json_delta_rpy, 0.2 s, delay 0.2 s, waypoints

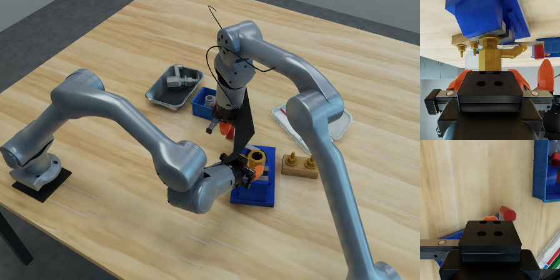R 285 10 111, 12 12 -98, 99 -3 12, 0. L 193 -98 136, 85 -16 -50, 18 98 0, 53. Camera -380 -279 863, 61 30 -74, 45 -89 0

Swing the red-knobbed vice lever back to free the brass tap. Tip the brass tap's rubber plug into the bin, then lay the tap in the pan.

{"right": {"position": {"x": 0.2, "y": 0.4, "z": -9.3}, "rotation": {"roll": 0.1, "pitch": 0.0, "yaw": 0.0}}, "left": {"position": {"x": 19.3, "y": -3.6, "z": -10.3}, "rotation": {"roll": 0.0, "pitch": -0.1, "yaw": 0.0}}}
